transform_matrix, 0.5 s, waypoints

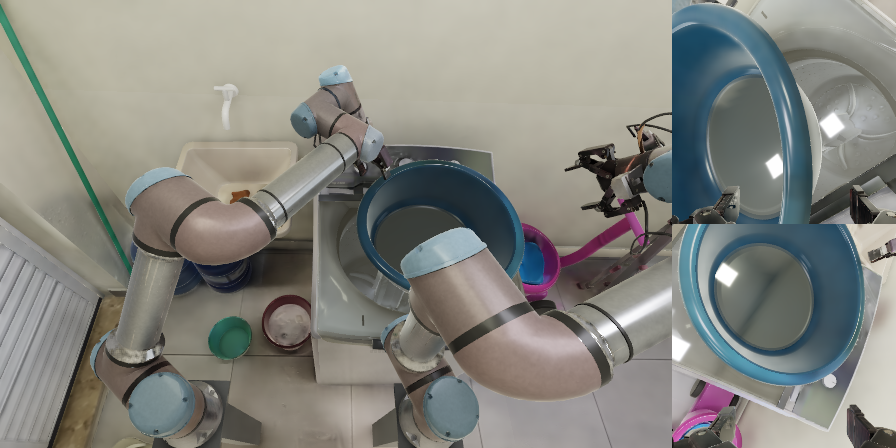R 428 -591 1309, 43 25 -87, 75 43 50, 88. L 605 -168 1125, -28 -42 -86, 55 66 -51, 88. Camera -92 -37 1941, 54 -2 -84, 1 -100 3
right matrix: -0.500 0.750 0.432 0.428 0.866 0.431 0.254 -0.591 0.004 0.501 -0.865 1.309; gripper: 0.088
left matrix: -0.782 0.555 -0.282 0.605 0.621 0.659 -0.425 -0.168 -0.050 -0.508 -0.860 1.125; gripper: 0.088

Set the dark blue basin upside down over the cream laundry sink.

right matrix: -0.500 0.751 0.432 0.428 0.866 0.431 0.254 -0.591 0.005 0.501 -0.865 1.309
left matrix: -0.784 0.553 -0.282 0.583 0.618 0.656 -0.434 -0.200 -0.055 -0.514 -0.856 1.059; gripper: 0.038
